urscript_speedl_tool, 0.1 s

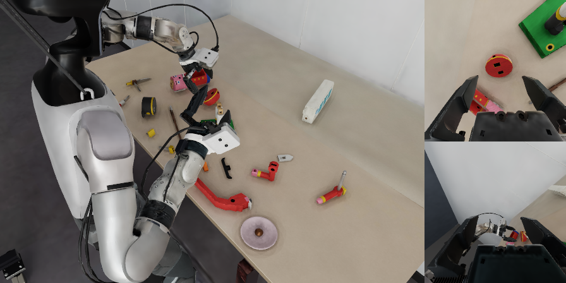R 8 409 557, 36 -35 86, 61 79 7, 79. L -27 549 842, 40 92 1, -49 23 -84, 79. Camera 624, 0 69 73, 100 0 0

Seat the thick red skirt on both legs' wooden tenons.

speedl(in_tool([0.000, 0.000, 0.000, 0.00, 0.00, 0.00]), a=5) # right
rq_move(1) # right
speedl(in_tool([-0.002, -0.007, 0.033, 0.03, -0.02, 0.04]), a=5) # left
rq_move(2) # left
